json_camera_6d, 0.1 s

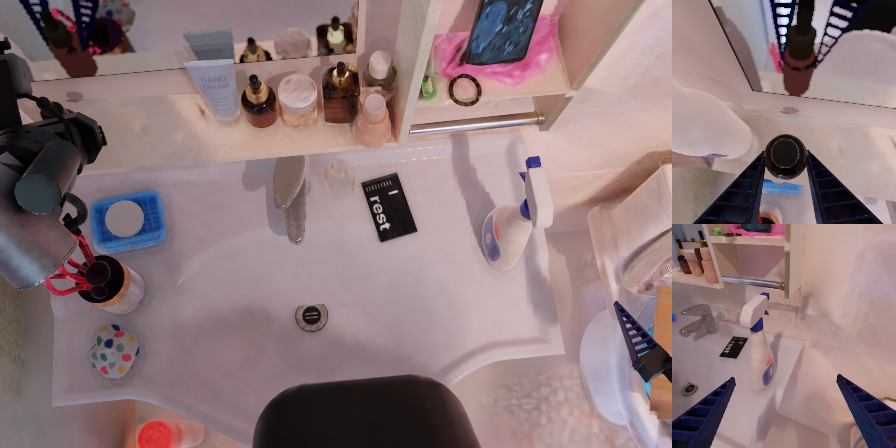R 401 81 786, -44 -73 51, 88 -46 11, 103. L -339 -122 781, -19 -45 87, 96 -25 8, 41. Camera 1024, 0 -29 -96
{"right": {"position": [0.401, 0.081, 0.786], "rotation": [-0.151, -0.503, -0.851, 0.883, -0.456, 0.113], "gripper": 0.103}, "left": {"position": [-0.339, -0.122, 0.781], "rotation": [-0.181, -0.859, -0.479, 0.965, -0.249, 0.082], "gripper": 0.041}}

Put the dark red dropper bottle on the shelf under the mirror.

{"right": {"position": [0.401, 0.081, 0.786], "rotation": [-0.151, -0.503, -0.851, 0.883, -0.456, 0.113], "gripper": 0.103}, "left": {"position": [-0.340, -0.123, 0.788], "rotation": [-0.183, -0.858, -0.480, 0.966, -0.248, 0.075], "gripper": 0.028}}
